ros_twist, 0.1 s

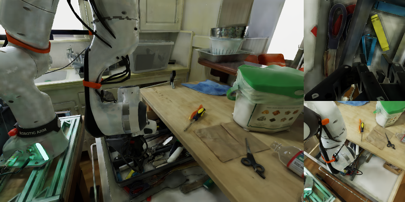R 342 -111 -147, 5 -15 -99, -43 89 -16, 30. Camera 272 -544 379, 25 86 -45, 96 -27 2

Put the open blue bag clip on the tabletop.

twist: {linear: {x: 0.000, y: 0.000, z: 0.000}, angular: {x: 0.00, y: 0.00, z: 0.00}}
gripper: {position: 0.030}
